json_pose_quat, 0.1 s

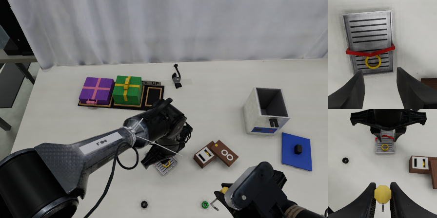R 176 -97 215, 47 46 -75, 69 -72 -1, 14. L 311 18 65, 2 -2 -100, 68 -73 3, 31. Camera 75 18 655, 56 3 -83, 5 -100 0
{"right": {"position": [0.176, -0.097, 0.215], "rotation": [0.133, -0.869, -0.348, -0.324], "gripper": 0.014}, "left": {"position": [0.311, 0.018, 0.065], "rotation": [0.014, 0.929, 0.369, 0.007], "gripper": 0.031}}

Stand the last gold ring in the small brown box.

{"right": {"gripper": 0.000}, "left": {"position": [0.309, 0.025, 0.064], "rotation": [-0.002, 0.927, 0.376, 0.000]}}
